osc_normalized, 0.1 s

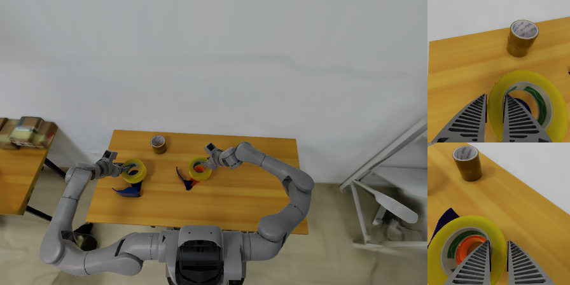R 514 3 111, 37 37 -85, 70 -71 0, 31. L 475 455 117, 50 -19 -84, -35 -94 1, 32. Camera -127 -32 1378, 52 0 -86, 1 -100 1

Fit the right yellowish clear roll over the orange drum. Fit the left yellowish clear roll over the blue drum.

[-0.007, 0.014, -0.002, 0.000, 0.000, 0.000, 1.00, -0.006, 0.015, -0.003, 0.000, 0.000, 0.000, 1.00]
